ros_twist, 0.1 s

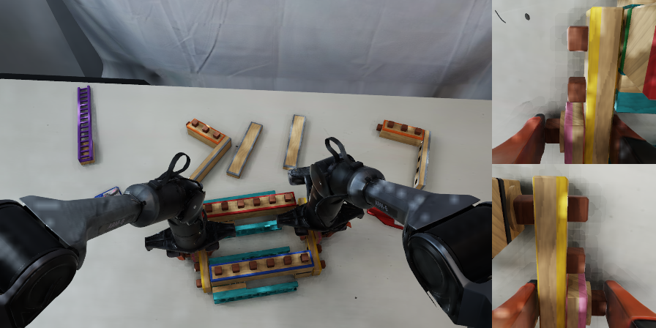R 324 -135 22, 0 -1 -100, 17 -99 1, 42. L 271 104 22, -1 -1 -100, 22 -98 1, 42. Camera -7 -9 758, 55 3 -83, 5 -100 0

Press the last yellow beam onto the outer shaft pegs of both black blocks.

right_twist: {linear: {x: -0.003, y: 0.000, z: 0.002}, angular: {x: -0.02, y: 0.09, z: 0.20}}
right_gripper: {position: 0.000}
left_twist: {linear: {x: 0.004, y: 0.005, z: -0.003}, angular: {x: 0.00, y: 0.00, z: 0.00}}
left_gripper: {position: 0.000}
